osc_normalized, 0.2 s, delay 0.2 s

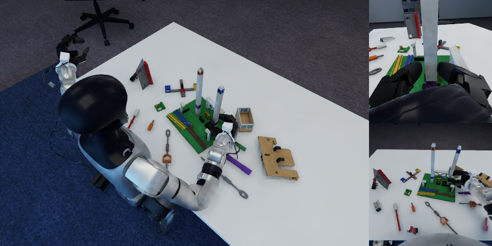R 368 -89 81, 20 97 -12, 98 -20 -2, 22, tips -13 69 128, -13 99 126, -49 43 59. L 202 440 254, 99 -11 1, 8 82 57, 22, tips 7 67 126, 8 96 132, 46 40 57. Camera -106 -358 794, 43 39 -81, 67 -74 0

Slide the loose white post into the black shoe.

[-0.009, -0.069, 0.004, 0.001, 0.001, -0.005, 0.42, 0.000, 0.000, 0.000, 0.000, 0.000, 0.000, 0.000, 0.000, 0.000, 0.000, 0.000, 0.000, 0.000, 0.000, 0.000, 0.44, 0.000, 0.000, 0.000, 0.000, 0.000, 0.000, 0.000, 0.000, 0.000]
